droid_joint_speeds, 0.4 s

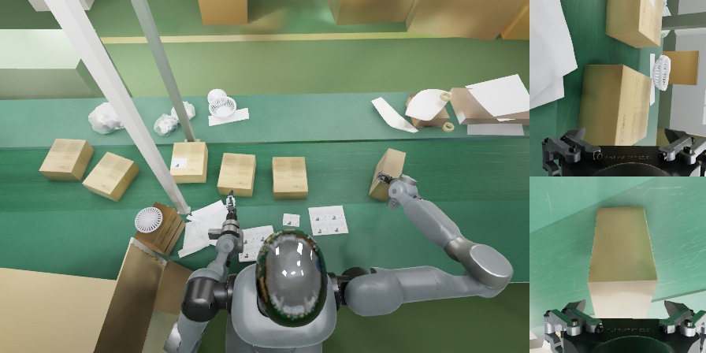R joints 58 7 -115 101 -62 16 -38, 530 -566 185, 62 -28 -73, 42 91 2, 101. L joints 92 -71 -17 -128 -99 -26 -35, 463 188 138, 90 1 -44, 44 5 90, 102. Camera -96 50 1336, 49 -1 -87, -3 -100 0

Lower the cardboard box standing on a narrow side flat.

[-0.33, 0.37, -0.04, -0.37, 0.16, -0.28, 0.29, 0.00, 0.00, 0.00, 0.00, 0.00, 0.00, 0.00, 0.00, 0.00]
